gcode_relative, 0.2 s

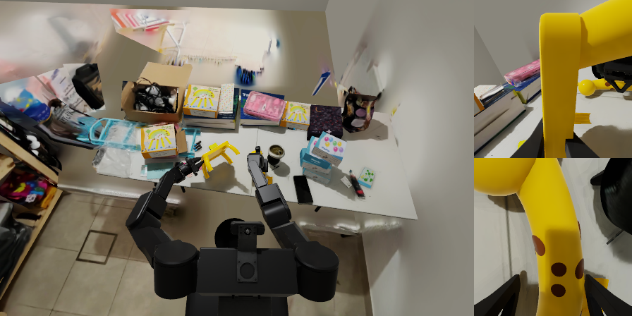R 587 -111 33, 16 -26 -95, -9 -97 24, 59. L 581 188 157, 58 -81 8, -75 -57 -34, 11. Camera -109 44 1239, 54 -2 -84, 1 -100 3

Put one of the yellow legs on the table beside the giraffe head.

T1 G91 G1 X-0.8 Y0.2 Z5.0 A0.0 B-1.3 C0.1 S61.1
T2 G91 G1 X0.0 Y0.0 Z0.0 A0.0 B0.0 C0.0 S0.0
